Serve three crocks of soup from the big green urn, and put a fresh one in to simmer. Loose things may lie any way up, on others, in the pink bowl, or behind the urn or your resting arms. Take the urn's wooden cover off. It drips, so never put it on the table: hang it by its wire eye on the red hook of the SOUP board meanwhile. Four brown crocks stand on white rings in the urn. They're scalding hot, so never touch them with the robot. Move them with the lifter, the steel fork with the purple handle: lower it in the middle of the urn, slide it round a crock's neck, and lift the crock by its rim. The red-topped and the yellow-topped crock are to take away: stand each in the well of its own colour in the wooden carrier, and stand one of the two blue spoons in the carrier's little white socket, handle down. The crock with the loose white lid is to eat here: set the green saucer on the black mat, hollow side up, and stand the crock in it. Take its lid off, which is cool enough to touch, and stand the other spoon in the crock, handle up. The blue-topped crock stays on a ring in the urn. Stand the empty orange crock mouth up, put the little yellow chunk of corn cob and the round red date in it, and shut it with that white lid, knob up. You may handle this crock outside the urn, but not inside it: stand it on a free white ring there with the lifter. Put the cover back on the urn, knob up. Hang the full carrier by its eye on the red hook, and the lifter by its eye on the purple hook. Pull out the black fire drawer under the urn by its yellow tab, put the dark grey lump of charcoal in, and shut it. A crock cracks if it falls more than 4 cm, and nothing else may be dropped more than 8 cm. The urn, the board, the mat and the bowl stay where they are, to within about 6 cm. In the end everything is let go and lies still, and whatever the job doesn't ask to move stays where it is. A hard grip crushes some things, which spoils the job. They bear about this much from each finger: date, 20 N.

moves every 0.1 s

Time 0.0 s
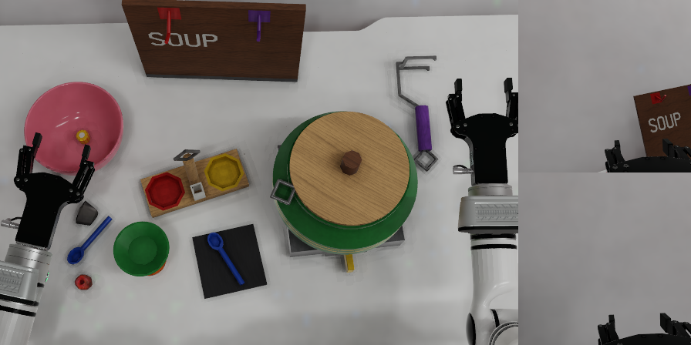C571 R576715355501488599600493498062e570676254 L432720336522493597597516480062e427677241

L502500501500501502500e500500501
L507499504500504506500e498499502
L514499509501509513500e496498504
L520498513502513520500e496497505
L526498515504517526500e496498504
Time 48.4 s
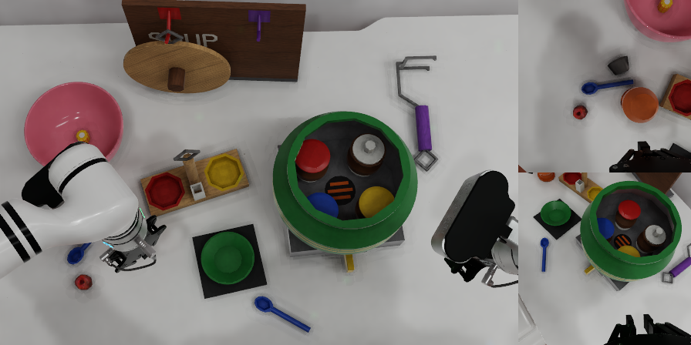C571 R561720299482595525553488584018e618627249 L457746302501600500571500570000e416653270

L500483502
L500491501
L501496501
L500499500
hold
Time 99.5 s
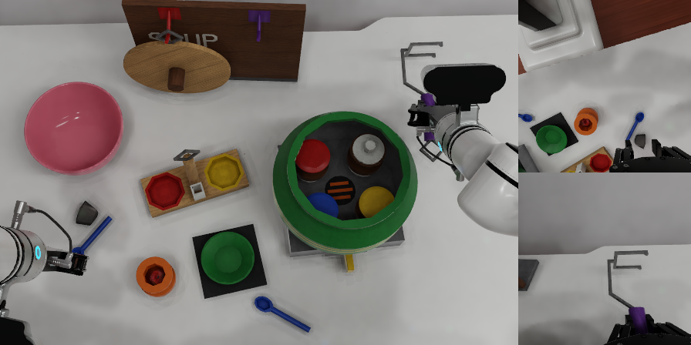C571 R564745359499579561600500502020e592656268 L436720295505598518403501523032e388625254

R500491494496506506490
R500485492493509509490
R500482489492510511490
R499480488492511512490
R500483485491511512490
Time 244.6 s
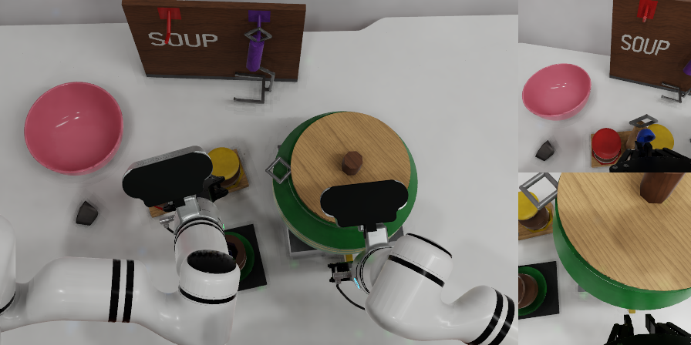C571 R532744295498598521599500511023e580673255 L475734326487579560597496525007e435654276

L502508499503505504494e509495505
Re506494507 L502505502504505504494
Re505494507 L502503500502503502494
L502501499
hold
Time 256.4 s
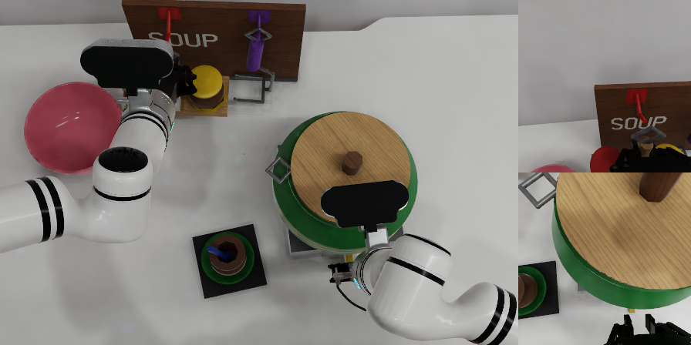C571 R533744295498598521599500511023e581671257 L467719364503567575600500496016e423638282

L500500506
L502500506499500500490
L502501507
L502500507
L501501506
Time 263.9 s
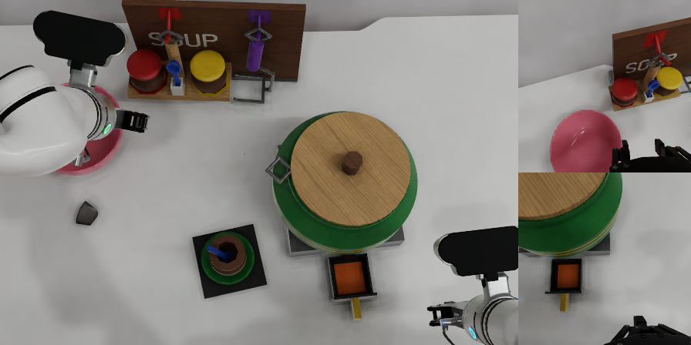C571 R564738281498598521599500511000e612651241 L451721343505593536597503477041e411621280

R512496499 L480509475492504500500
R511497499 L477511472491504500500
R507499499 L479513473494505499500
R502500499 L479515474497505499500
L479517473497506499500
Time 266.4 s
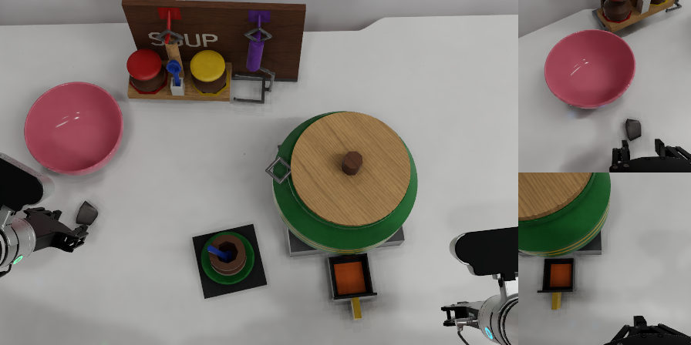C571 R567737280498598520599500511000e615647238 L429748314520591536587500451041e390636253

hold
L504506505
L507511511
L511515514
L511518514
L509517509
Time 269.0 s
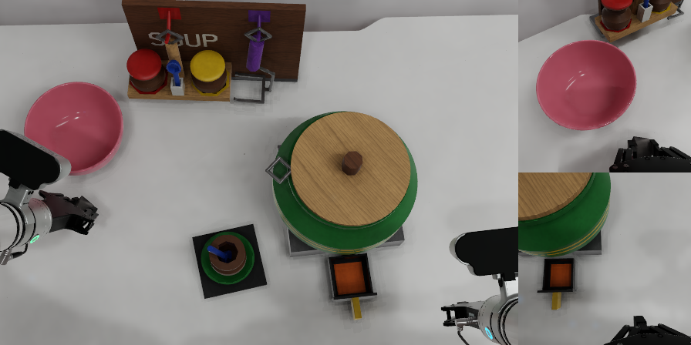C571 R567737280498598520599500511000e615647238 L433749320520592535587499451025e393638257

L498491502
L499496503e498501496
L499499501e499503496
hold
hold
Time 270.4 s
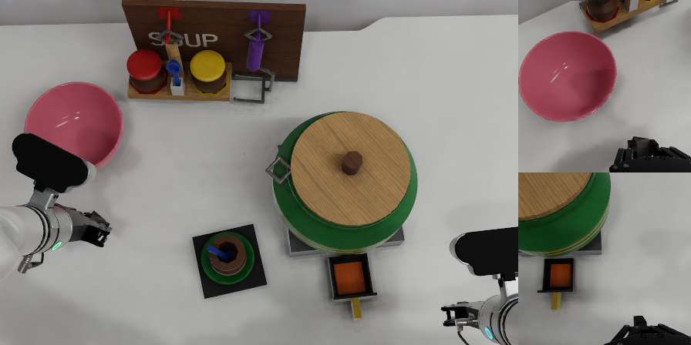C571 R567737280498598520599500511000e615647238 L440747312513596526588500452025e396638261

L527499476492503507490
L517499485495502504490
L518500485495501504490
L521500479493500505490
L531499476492502505490
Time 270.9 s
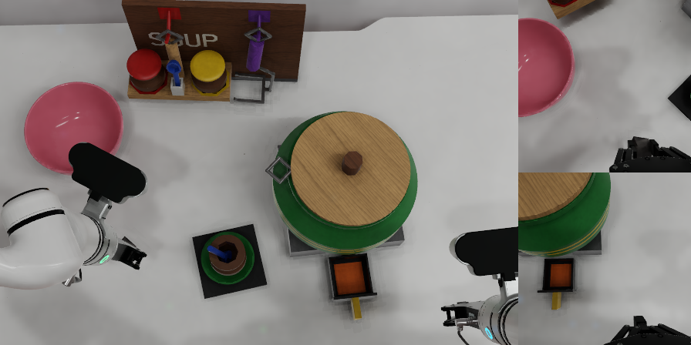C571 R567737280498598520599500511000e615647238 L452747302505599514588502452025e405641269

L519500484495501504490
L519500485496501502490e517510507
L522500481495500503490e521512508
L532500479495501503490
L522500487497501502490
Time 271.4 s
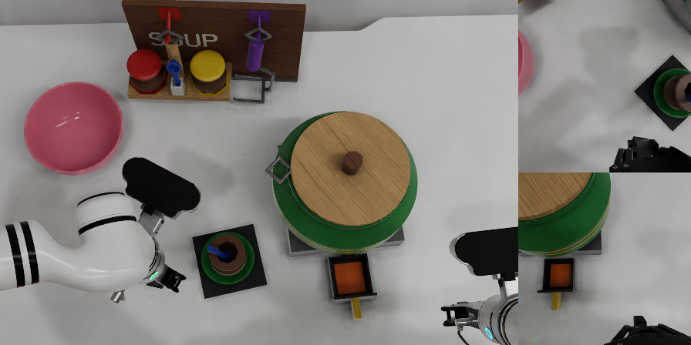C571 R567737280498598520599500511000e615647238 L464747293501600505587502451025e416646275

L521500488497501501490
L524500485497499501490
L533499482497500500490
L521500489
L522500491499501499490
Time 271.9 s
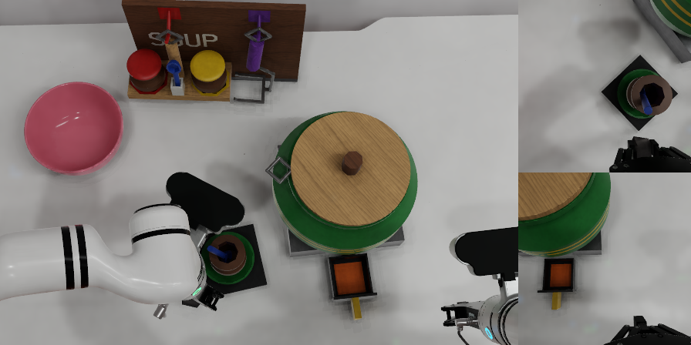C571 R567737280498598520599500511000e615647238 L476747287501600501588500452025e426649278

L527500490500499498490
L535499488
L522499492
L524500495501501497490
L529500497502500495490e513510496
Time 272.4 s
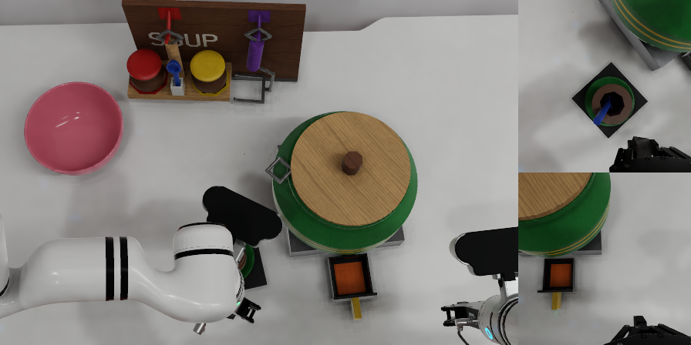C571 R567737280498598520599500511000e615647238 L490747283505600502588496452025e435652278

L537499495503500494490
L523500495502499497490
L524500499502500496490
L531501504504500493490
L537500503505500491490
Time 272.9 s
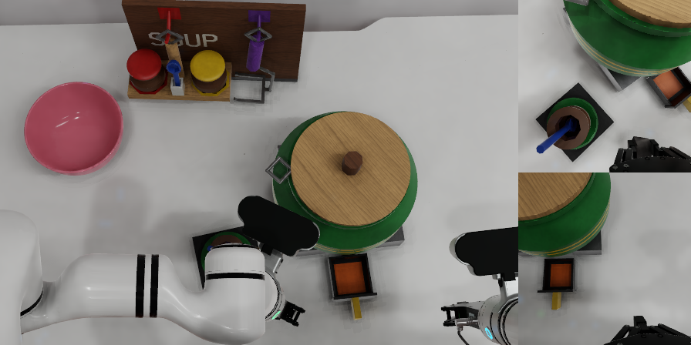C571 R567737280498598520599500511000e615647238 L507747283516598508588489453025e441656276

L522500501503500495490
L521501504504500495490e507499501
L529501510506500492490e508500500
L535500511507501490490
L520500507504500494490
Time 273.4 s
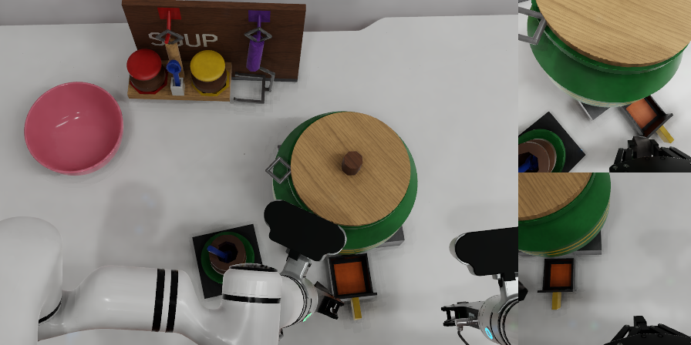C571 R567737280498598520599500511000e615647238 L521746287529594517586482452025e445657275

L515501507503501496490
L517501511504500495490
L517501509504500494490
L513502506503500495490e503497502
L510502506503500497490e504495504
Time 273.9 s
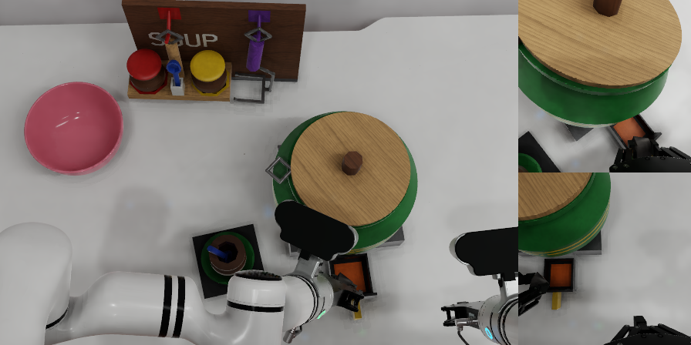C571 R567737280498598520599500511000e615647238 L529747290538590522584477451025e446659274

L507500508503501498490
L505500506502501498490
L505501504502500498490
L504502504502500499490
L505502504502500498490
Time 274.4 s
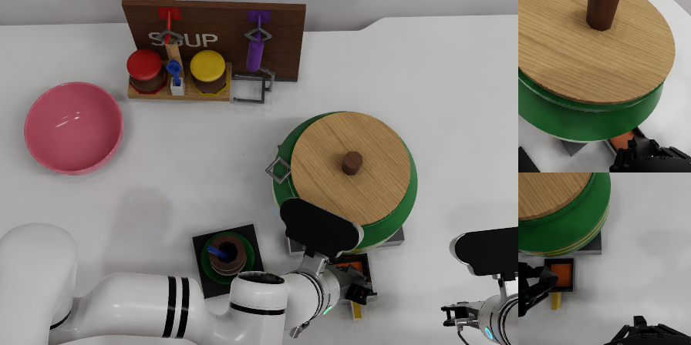C571 R567737280498598520599500511000e615647238 L532746293541587525583475450025e447659274

L505501505
L502501502e502495504
Le502494504
L499501502
L498501502
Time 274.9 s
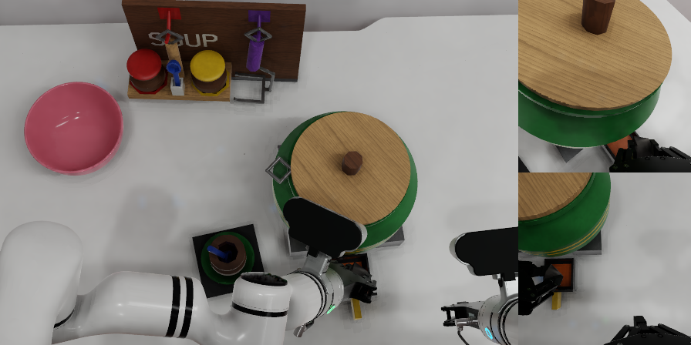C571 R567737280498598520599500511000e615647238 L534746294543587526583474450025e448658274

L498501502
L498501501
hold
hold
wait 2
L500503501
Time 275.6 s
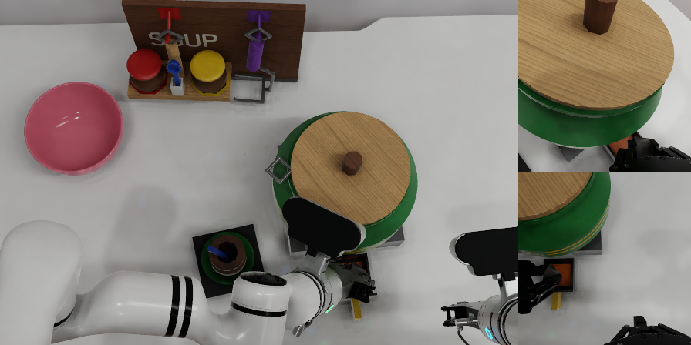C571 R567737280498598520599500511000e615647238 L533747294542587526583475450025e448658275

L500506501
L501507499
L502506498
L502506498
L502507498
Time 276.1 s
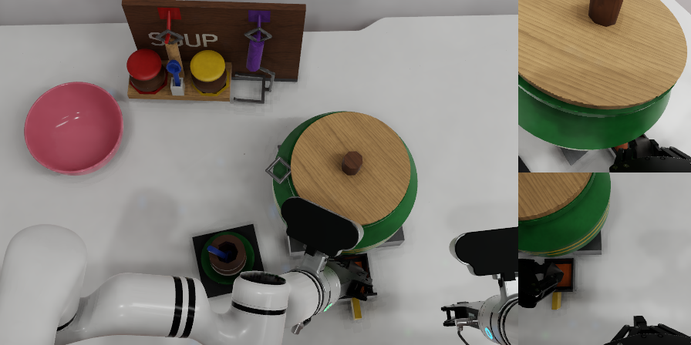C571 R567737280498598520599500511000e615647238 L533750295542587527583476450025e448659274

L502508497
L501508498
L501507497
L501506498
L502505497
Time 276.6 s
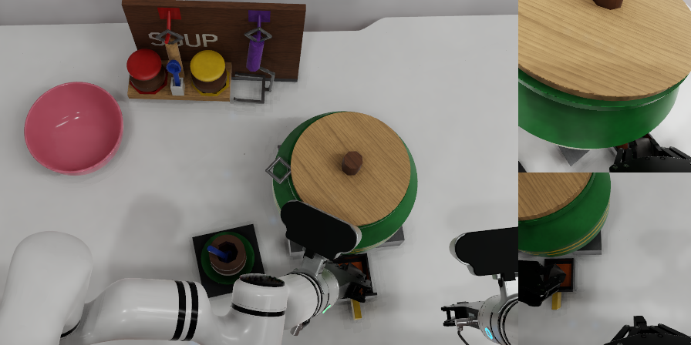C571 R567737280498598520599500511000e615647238 L533753295542587527583476450025e449660272

L502503498
L502501498
L502501498
L502500497
L501500497
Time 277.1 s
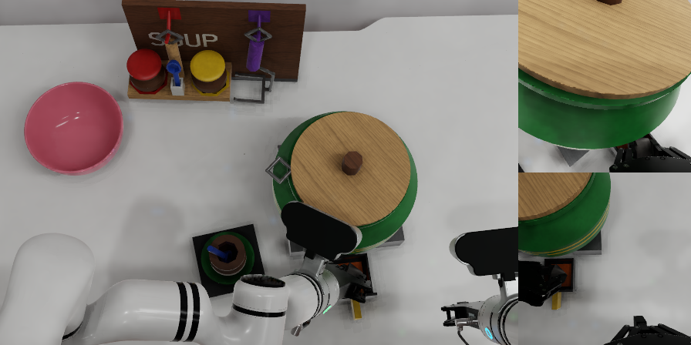C571 R567737280498598520599500511000e615647238 L533754295542587526583475450025e449661272

L501500498
hold
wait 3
L500500500501501499514
L500500500501501499509
L499500500500500500507
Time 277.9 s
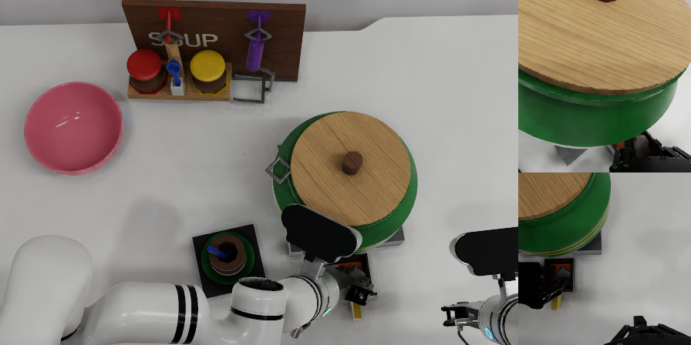C571 R567737280498598520599500511000e615647238 L534754294543587526582475449034e449661272

hold
hold
hold
hold
hold
L497494498
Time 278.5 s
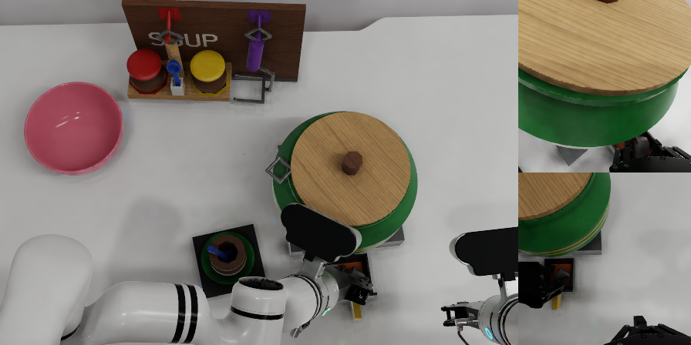C571 R567737280498598520599500511000e615647238 L533753294543587526582475449034e448661272

L494488497
L492484491498499499500
L491482485496498498500
L495489474492497497465
L499497468490496495465
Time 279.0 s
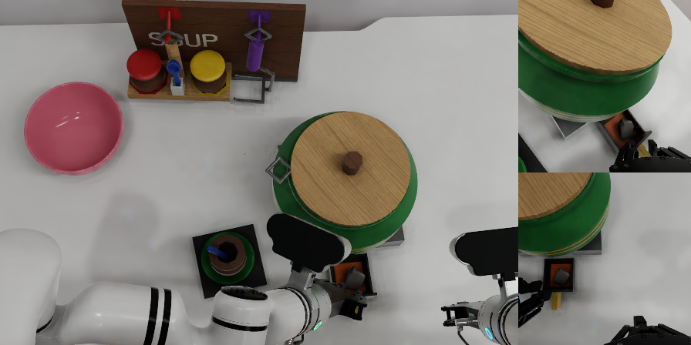C571 R567737280498598520599500511000e615647238 L531746285546586521583467454011e442660273

L500500478493498497478e491510491
L501507483494498497500
L504511481493497496500
L504512479492498497500
L504508486495499498500
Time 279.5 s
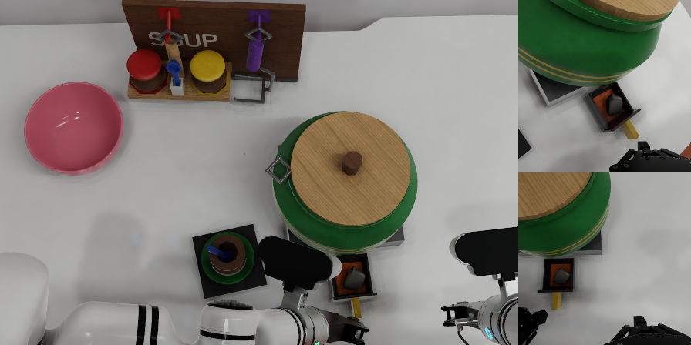C571 R567737280498598520599500511000e615647238 L533750276551585513582457461000e439665268

L504508492497499499500
L504510493497499499500
L504509494
L503508494498500499500
L503507494
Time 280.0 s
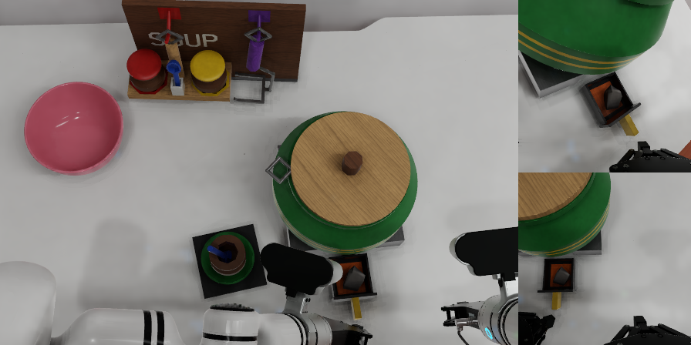C571 R567737280498598520599500511000e615647238 L535754274552585511581454464000e440666266

L501506496
L503505497
L504506499
L503505498e503505494
L502503498e501504495
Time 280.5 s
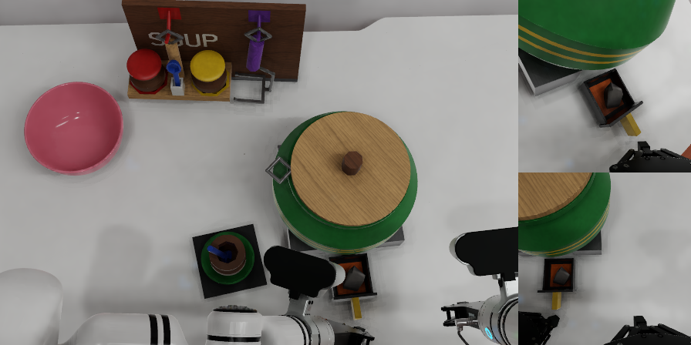C571 R567737280498598520599500511000e615647238 L536756274552585510581454464000e442668265

L501501499
hold
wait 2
L500501502
L499501505
L500500506
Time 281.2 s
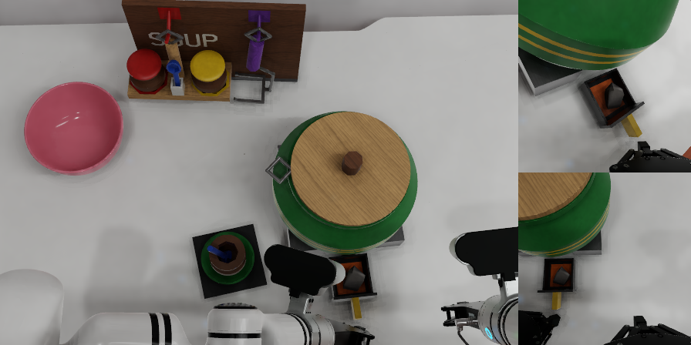C571 R567737280498598520599500511000e615647238 L536756274552585510581454464000e442668265

L499500508
L499500509
L498500510
L499499509
L499500510
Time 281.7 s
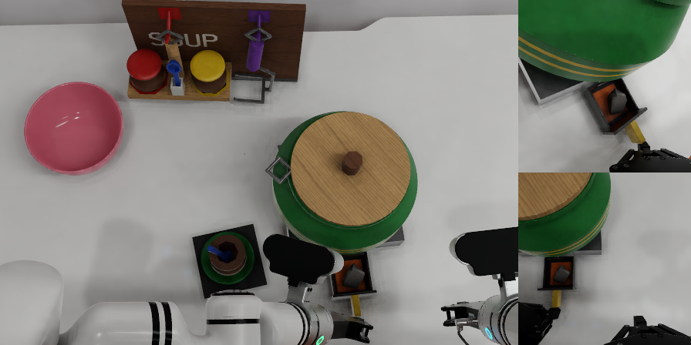C571 R567737280498598520599500511000e615647238 L535756278552585510581454464000e442666267

L499500510
L498500510
L498500510
L498500511
L499500511
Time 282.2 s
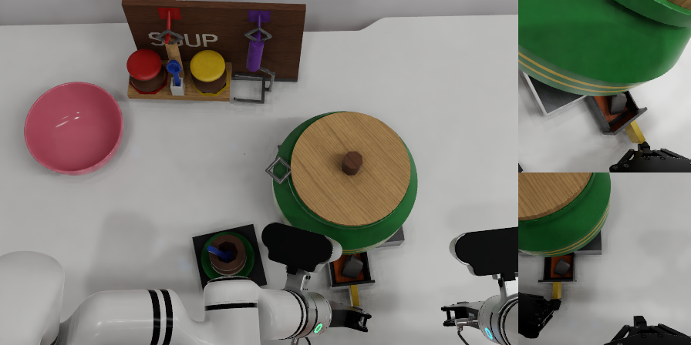C571 R567737280498598520599500511000e615647238 L535756281552585509581454464000e443664269

L499500510
L499500510
L499499509
L498499509
L498500509
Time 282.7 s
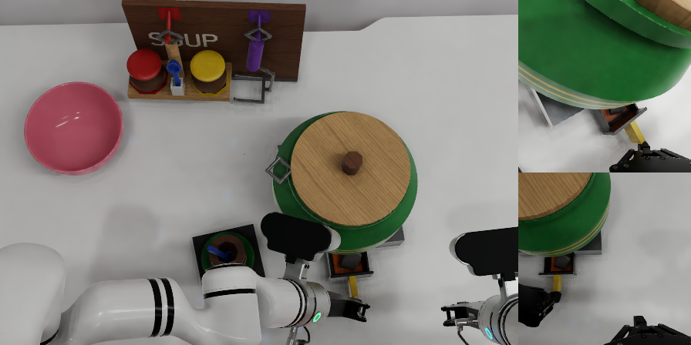C571 R567737280498598520599500511000e615647238 L535756285552585509581454464000e443663270

L499500511
L499500511
L499499511
L499499510
L499499510
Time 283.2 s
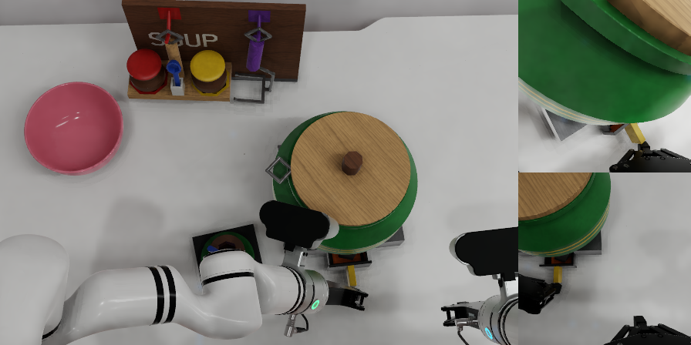C571 R567737280498598520599500511000e615647238 L534756288552585509581454464000e444661272

L499500510
L499500511
L498499511
L498499511
L499499511
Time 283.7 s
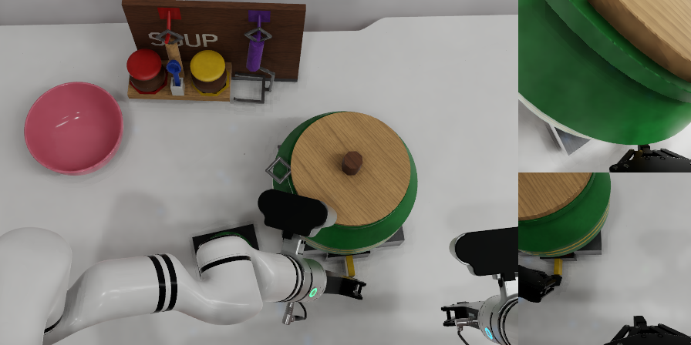C571 R567737280498598520599500511000e615647238 L534756292552585509581454464000e445660273

L499499509
L499499506
L500500504
L500500504
L500499502
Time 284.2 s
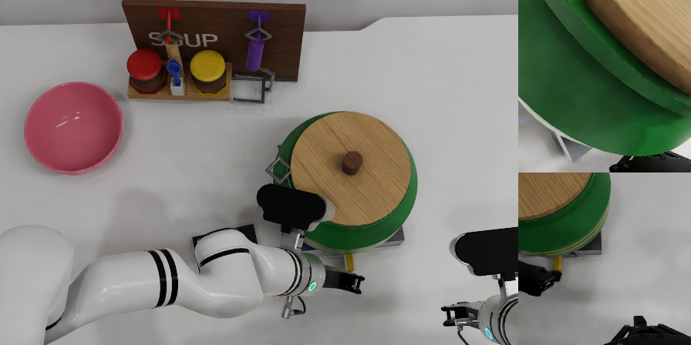C571 R567737280498598520599500511000e615647238 L534756294552585510581454464000e445659274

hold
hold
hold
hold
R500500500500500500540 L498496498
R500500500500500500540 L495492494
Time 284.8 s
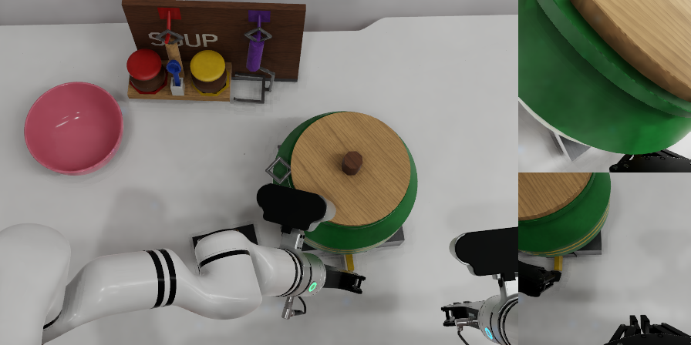C571 R567737280498598520599500511019e615647238 L533755293552585510581454464000e444658274

R500500500500500500540 L488483492
R500500500500500500533 L482474492
R500500500500500500520 L487482496
R500500500500500500509 L485483499500500500540
L482476498499500500540
